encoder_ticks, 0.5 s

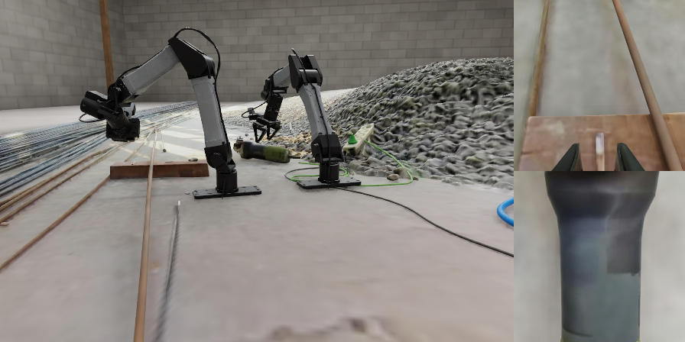R joints 6 123 108 -59 -13 -37, 474 -80 101, 23 24 -94, 70 -71 -1, 97. L joints 66 101 70 -36 57 63, 277 454 144, 85 -13 -51, -15 -99 1, 19. Camera -1052 344 304, 95 -24 -21, -25 -97 -1
2112,3453,3276,1372,1905,1630,97,2804,3196,2841,1636,2692,2760,19

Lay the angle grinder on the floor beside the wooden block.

2130,3526,3223,1495,1910,1651,98,2804,3196,2841,1637,2692,2760,20
